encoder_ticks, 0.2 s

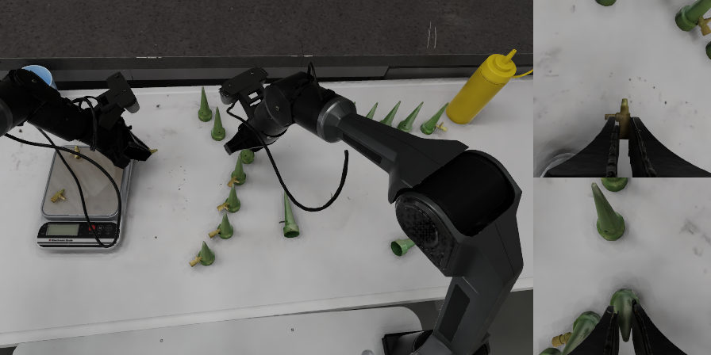R joints 30 116 -83 5 41 -5, 396 -51 80, 29 22 -93, 55 -84 -3, 10. L joints -2 116 -75 -43 60 79, 384 149 66, 3 -58 -81, -87 -41 27, 7. Camera 2 5 718, 44 -11 -89, -8 -99 9
2388,3365,1109,2107,2518,1994,10,2025,3364,1199,1558,2733,2947,7

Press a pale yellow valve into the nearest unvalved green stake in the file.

2387,3370,1123,2083,2489,2004,0,2025,3364,1199,1558,2733,2947,0
